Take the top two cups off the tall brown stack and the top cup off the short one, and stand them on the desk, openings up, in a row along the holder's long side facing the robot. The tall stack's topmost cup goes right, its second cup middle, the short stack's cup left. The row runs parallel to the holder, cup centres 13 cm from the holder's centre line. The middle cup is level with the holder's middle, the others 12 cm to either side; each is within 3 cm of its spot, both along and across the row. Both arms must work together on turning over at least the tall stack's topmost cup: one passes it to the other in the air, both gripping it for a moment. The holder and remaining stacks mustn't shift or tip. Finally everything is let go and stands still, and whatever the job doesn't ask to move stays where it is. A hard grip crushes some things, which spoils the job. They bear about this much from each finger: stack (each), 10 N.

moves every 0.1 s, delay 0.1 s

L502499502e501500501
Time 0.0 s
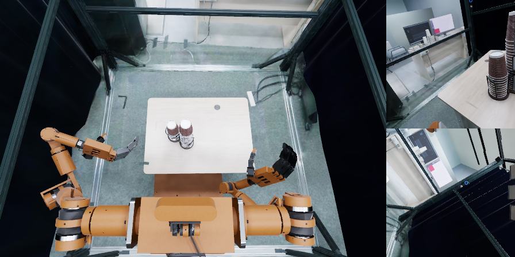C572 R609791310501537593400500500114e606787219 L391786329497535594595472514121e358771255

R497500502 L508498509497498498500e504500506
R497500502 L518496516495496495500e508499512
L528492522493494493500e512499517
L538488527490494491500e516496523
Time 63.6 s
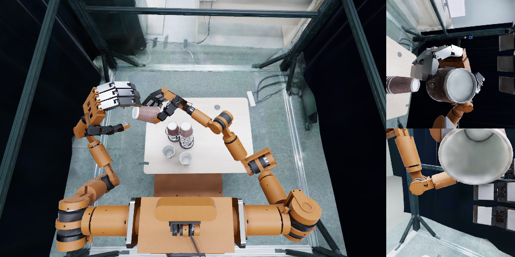C572 R458733338447519417532414460055e580764284 L432718333568573511531458586097e402778266

hold
R499501501e500500500
R499504503502501499500e499500500
R498508506504503498500e499501498
R497512510506504497500e498502497
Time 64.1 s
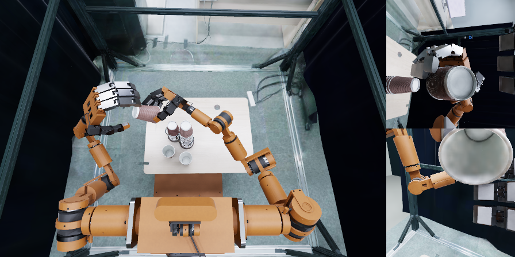C572 R458734339446520419531415458055e580764283 L432718333568573511531458586097e401778266

R497516512509504495500e498503496
R497519513511505495500e498503496
R496522514512506494500e498505494
R496524515515506493500e497505493
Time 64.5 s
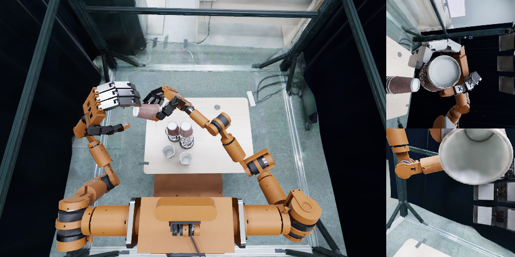C572 R457741344442535426522420444055e579765282 L432718333568573511531458585097e401778266

R496524515517506492500e496505493
R496525513518505491500e496505493
R495526510521504490500e496506492
R494525507522503489500e496506491
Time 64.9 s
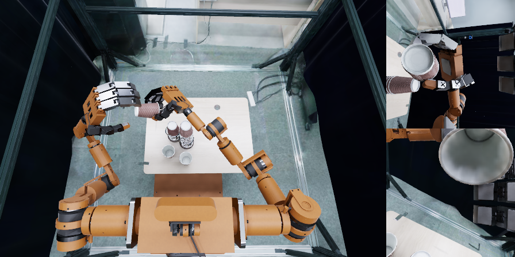C572 R455751350443559444508436424055e578767279 L432718333568573511531458585097e401778266

R493526504524501488500e495506490
R492525500525499487500e495506490
R490524495525498487500e495506490
R488525489527496486500e495506489
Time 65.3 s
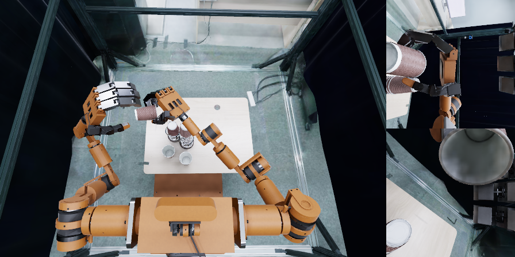C572 R453761352453582467499462408055e576769275 L432718333568573511531458585097e401778266

R488527485528494485500e496506489
R486528480527492484500e495506489
R484529475526490484500e496505490
R485533472527489483500e495505488
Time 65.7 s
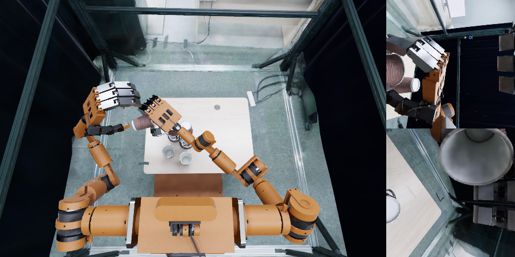C572 R447772346475597500503501400055e575772271 L432718333568573511531458585097e401778266

R486537468526487482500e495505488
R487538465524486482500e496505489
R489541464525485482500e496505489
R491543463523484482500e495504489
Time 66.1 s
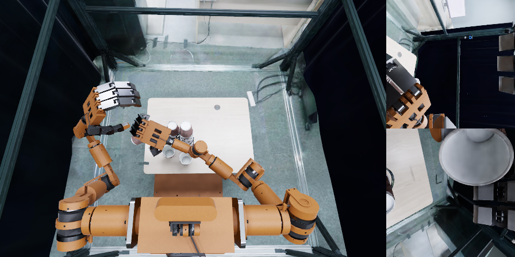C572 R441789331498592539530538412055e573774265 L432718333568573511531458585097e401778266

R495543463521483482500e496504489
R499544465520483482500e496504490
R501545466518484482500e496503490
R505544470517485483500e496503490
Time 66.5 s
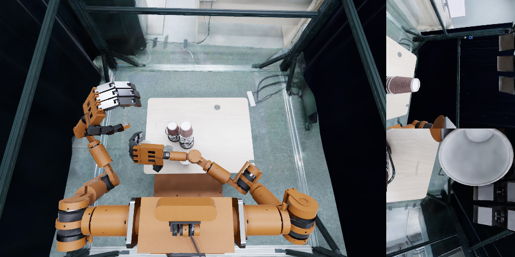C572 R439805317506577563557549434055e571776261 L432718333568573511531458585097e401778266

R508541472516485483500e497503491
R510538475514486484500e497502492
R511535479513488486500e498502492
R512531483510489487500e498502493
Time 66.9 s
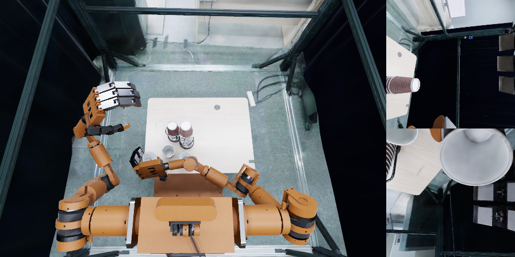C572 R442823305507558581581545461055e570777258 L432718333568573511531458585097e401778266

R512527486509490488500e498501494
R511521489508492490500e499501495
R509517492506494492500e499501496
R507512494504495495500e499501497
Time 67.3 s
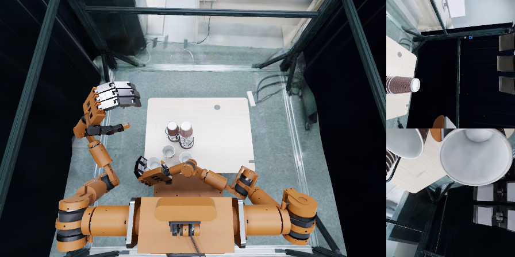C572 R448835299504544590592533480055e569777255 L432718333568573511531458585097e401778266

R504506497502497497500e500501498
R502503499e500500500
hold
hold
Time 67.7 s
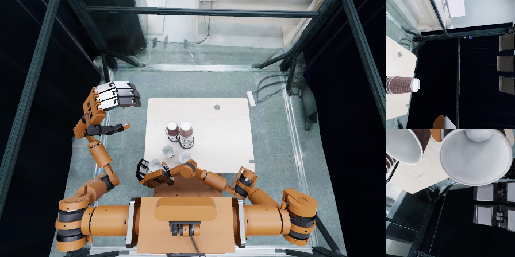C572 R449838297502542591594529485055e568777254 L432718333568573511531458585097e401778266

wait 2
R500503503
R501507506500500499500
R502509507
R502509506499500499500e490497494
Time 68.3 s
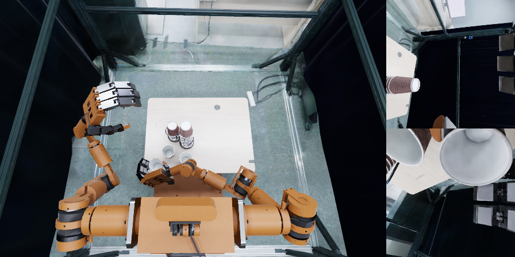C572 R450840299502541591595528485055e567777255 L432718333568573511531458585097e401778266

R501510503e489498491
R500511500
R500509499
R500507499
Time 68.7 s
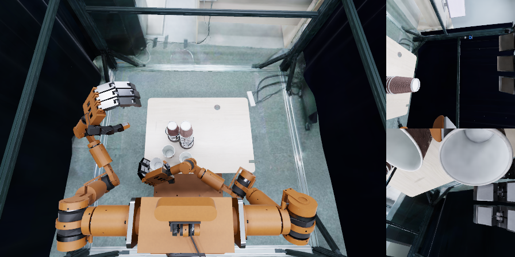C572 R450845300502542591595527485055e564776253 L432718333568573511531458585097e401778266

R501503500500500499520
R501500500500500499520
R502498501500500500525
R504498502500500500519
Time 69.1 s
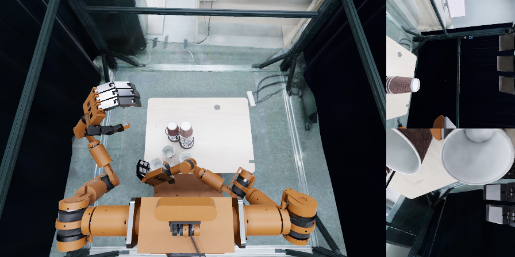C572 R450845300503542591595527484082e564776253 L432718333568573511531458585097e401778266

R504495497500500500505e503504492
R502491492e503505488
R502491490
R501491490
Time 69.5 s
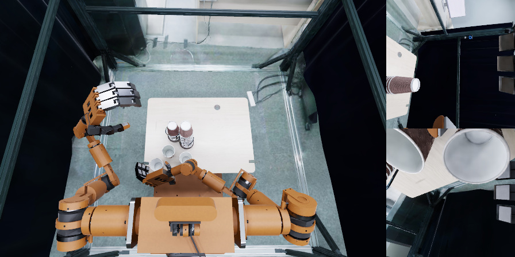C572 R452844299503542591595527485094e565777251 L432718333568573511531458585097e401778266

R501491490
R502491490
R502490491
R502491491
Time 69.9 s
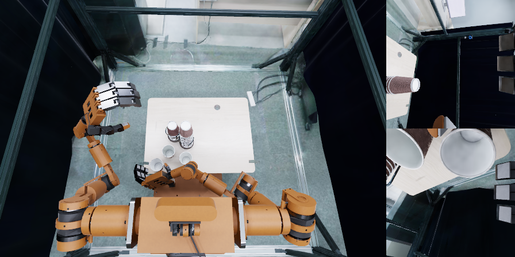C572 R452838294503542591595527485094e568779247 L432718333568573511531458585097e401778266

R502491491
R501491490
R501491490
R502491491
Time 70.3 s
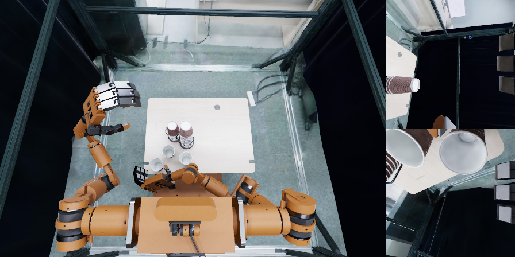C572 R452834291503542591595527484094e569780245 L432718333568573511531458585097e401778266

R502490491500500500510
R502490490500500500510
R501495494
hold
